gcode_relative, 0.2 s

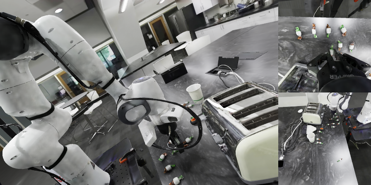R 400 -90 56, -1 -1 -100, 9 100 -1, 20. Camera 309 -533 512, 13 94 -31, 84 -27 -47

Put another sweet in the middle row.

G91 G1 X-2.2 Y-3.3 Z-12.2 A0.1 B0.1 C0.3 S0.0
